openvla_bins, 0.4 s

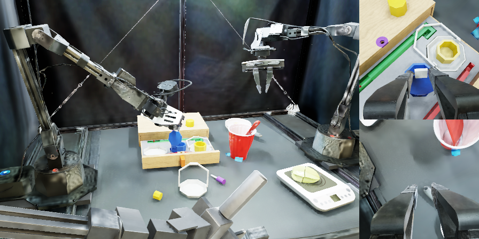R 312 -109 1036, -2 99 -16, -96 2 26, 14. L -15 27 977, 46 33 82, 82 19 -54, 15. Camera 525, 1 -92 -39

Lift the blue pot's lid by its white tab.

128 128 128 128 128 128 62 118 133 118 174 143 96 0
